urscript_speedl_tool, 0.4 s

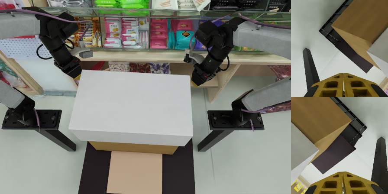R 207 655 388, -32 90 -29, 71 43 55, 0. L -249 655 415, 32 90 -30, 65 -44 -62, 0. Camera 1260, 2 89 45, 100 -2 0

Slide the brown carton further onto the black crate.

speedl(in_tool([0.040, 0.024, 0.113, 0.09, -0.08, 0.71]), a=5) # right
rq_move(255) # right
speedl(in_tool([0.042, -0.021, 0.116, -0.09, -0.08, -0.72]), a=5) # left
rq_move(255) # left
